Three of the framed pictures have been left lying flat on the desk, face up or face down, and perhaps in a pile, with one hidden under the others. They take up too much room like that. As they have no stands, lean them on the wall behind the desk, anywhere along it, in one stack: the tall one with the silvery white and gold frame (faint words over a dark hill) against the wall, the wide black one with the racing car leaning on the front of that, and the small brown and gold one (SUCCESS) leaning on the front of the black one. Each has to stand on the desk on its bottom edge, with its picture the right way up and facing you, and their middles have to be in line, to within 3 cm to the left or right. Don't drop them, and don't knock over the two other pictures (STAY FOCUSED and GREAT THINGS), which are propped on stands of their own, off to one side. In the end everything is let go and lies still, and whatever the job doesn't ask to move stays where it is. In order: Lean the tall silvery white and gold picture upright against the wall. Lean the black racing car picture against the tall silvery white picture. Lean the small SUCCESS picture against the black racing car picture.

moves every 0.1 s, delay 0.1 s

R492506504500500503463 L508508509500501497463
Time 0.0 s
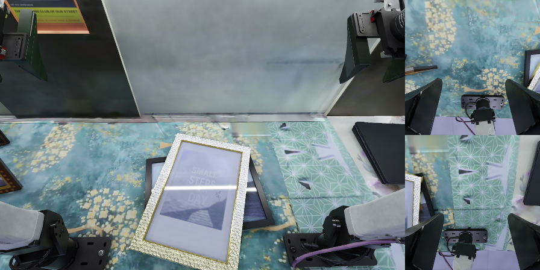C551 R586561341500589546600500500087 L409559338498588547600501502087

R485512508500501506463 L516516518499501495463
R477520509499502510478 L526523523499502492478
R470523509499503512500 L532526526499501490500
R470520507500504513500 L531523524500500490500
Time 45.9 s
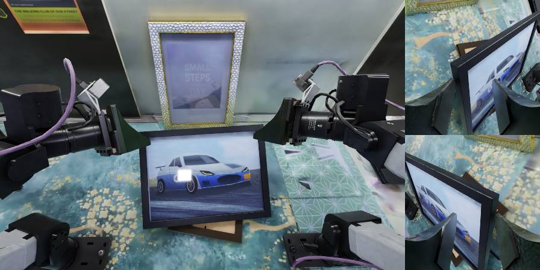C551 R537595331426541554567556549051 L465594324570540560570442457051

R482452465529479510500 L516453477530513496500
R482454465530480509500 L516453477531513496500
R482457465530480507500 L516451478532513495500
R482459464530480506500 L516449479533513495500
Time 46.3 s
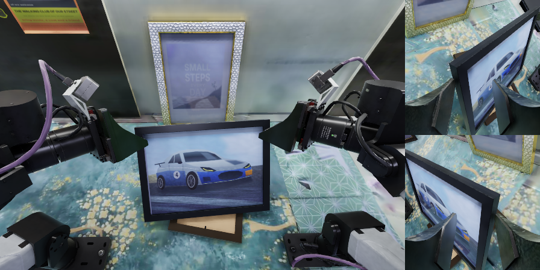C551 R538587326425527560565543562051 L465586319571527565569456442051

R481462463531480504500 L514450478534513495500
R481464461532480503500 L513452477535513495500
R480467457531477502500 L511461475532513497500
R479468454530474500500 L509468473529513500500
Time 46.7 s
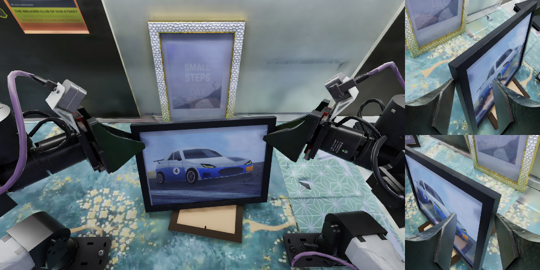C551 R539582322424514564565528571051 L466581315574516566567471432051

R480468456529474499500 L509470472528514500500
R481470457529475498500 L509473470527514500500
R482455467525479499500 L512456475523514497500
R482439477521484501500 L514437480519514494500
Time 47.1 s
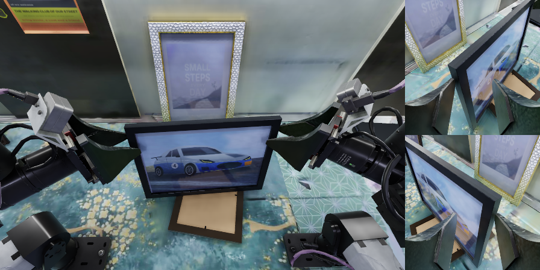C551 R538578317422504562562511578051 L465578311576505565565491424051

R481434491520485502500 L516428493519516491500
R480432501523486504500 L518424501522518489500
R479445509522486504500 L519439510521519491500
R480452513520488504500 L519447513520518493500
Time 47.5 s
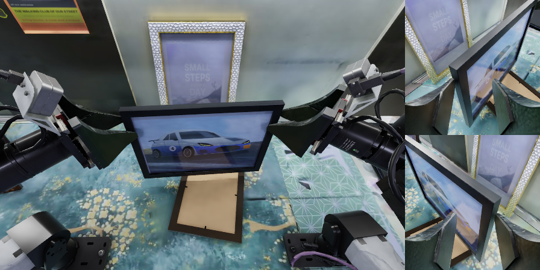C551 R537570322422500562562504578051 L465569316574500567567499426051

R481454507519488504500 L520448505520519493500
R480453507518488504500 L520449505520519494500
R479452509518487504500 L520448508520519494500
R478451505518487504500 L520449504519518494500
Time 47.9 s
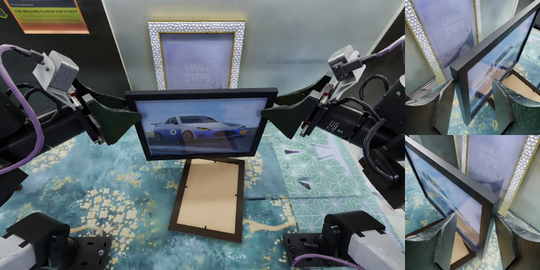C551 R537571333424500565564504576051 L464569328573500568568499427051

R477452508517487504500 L520450508519518495500
R477451511517487505500 L520450510519518495500
R476448506518487505500 L520448506519518495500
R476448506518487505500 L521452507518517496500
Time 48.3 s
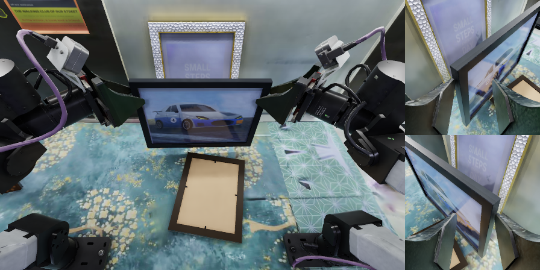C551 R536572343425501566566505575051 L464570340573500568568499427051

R476450504517487505500 L522458503516517496500
R475448504518487505500 L522456503516516496500
R474450502517487505500 L522457500515516496500
R475450494517486505500 L522458493515517497500
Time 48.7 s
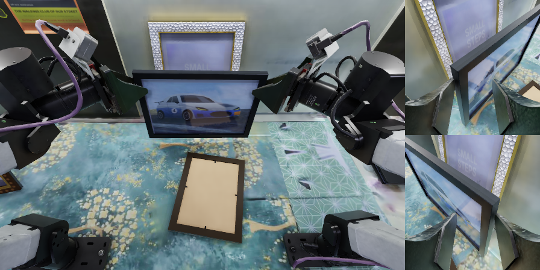C551 R536573351427501568568506573051 L463570349572500569569499428051

R474453490516486505500 L522460490514516497500
R474455488515485504500 L522463488513516497500
R474458488514485504500 L522466489512515497500
R473459487514485504500 L521468489511515497500
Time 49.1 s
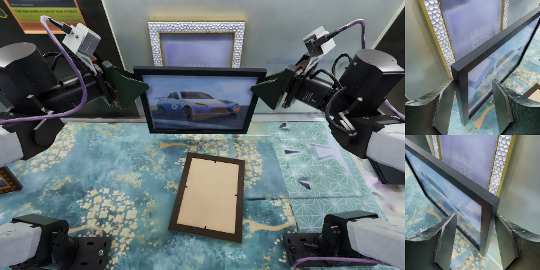C551 R536573354427501569569506572051 L463570352572500569569499428051

R473459487514485504500 L521467489511514497500
R473459487514485504500 L521467490511514496500
R473459487514485504500 L521467490511514496500
R473458485514485504500 L521465489512514496500
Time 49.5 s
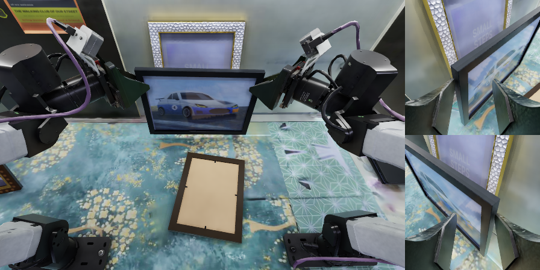C551 R535575356428502569569507572051 L463572354572501570570498428051

R473456484515485504500 L521463487512514496500
R473454483515485504500 L521462485512514496500
R473454483515484504500 L522462485512514496500
R474455483515484504500 L522462485512514496500
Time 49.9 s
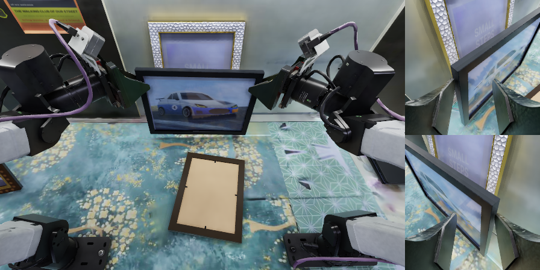C551 R535575356428502570569508572051 L463573355571501570570498429051

R474455482515484504500 L522462485512514496500
R474455482515484504500 L522462485512514496500
R474455482515484504500 L522462485512514496500
R476459489511487504500 L518462491512512496500
R478463496508490504500 L514462497512510496500
R479473496508490504500 L513477498509509495500
R481483495508491504500 L512492496506507495500
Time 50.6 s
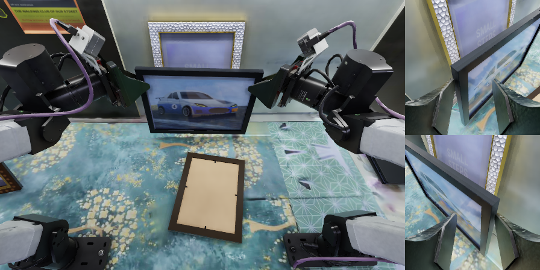C551 R535576358428503570570509571051 L463573356571501570570498429051

R483491494509492504500 L511504494503506495500
R483487492511492504500 L511502491503507495500
R485486500508493503500 L510498502501506496500
R486482508506494503500 L509490510501505495500
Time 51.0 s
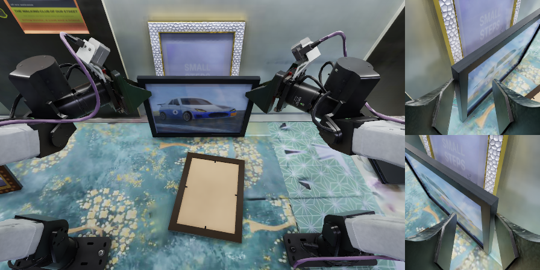C551 R534581358429505570570511571051 L462580357570503571571495430051

R487484509505494503500 L510490511500505496500
R486486510502493502500 L511493510499506497500
R486489508501492502500 L512495508498507498500
R485491507500491502500 L513497507498508498500
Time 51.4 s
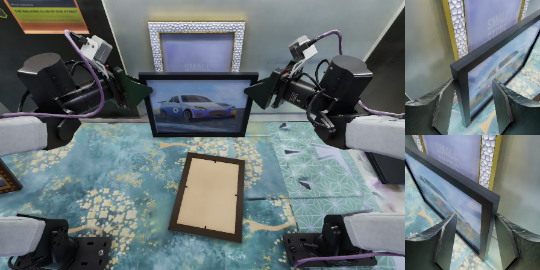C551 R534581363430503571571510570051 L462580362570503572572493431051

R485492505499491502500 L514498504497509498500
R486491500500491502500 L514498499498509498500
R485494496499490502500 L515500495497510499500
R484496493498489502500 L515502493496510499500
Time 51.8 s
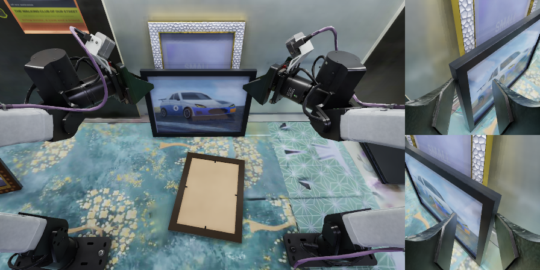C551 R534582367430504571571511569051 L462581366569503572572493431051

R482498493496488502500 L516505493496511500500
R481501492495488502500 L517507492495511500500
R481502491495487502500 L517508491495511501500
R481501489495487502500 L517508489495511500500
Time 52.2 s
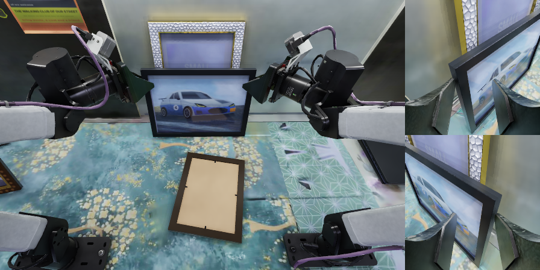C551 R534582369430504571571511569051 L462581367569504572572493431051

R481501488495487502500 L517507488495511500500
R481501487495488502500 L517507488495511500500
R481501487495488502500 L517507488495511500500
R482501486495488502500 L517507488495511500500
R482501487495488502500 L517507488495511500500
R481501486495488502500 L517507488495511500500
R481501486495488502500 L517507488495511500500
R489494494499493501500 L509499495498507500500
R497488502502498501500 L501492502502502500500
R501484504504499501500 L497488503503500500500
R505481505506501501500 L492485505505498500500
R510484500505500500500 L488488500504498500500
R513487495503500500500 L485492495503499501500
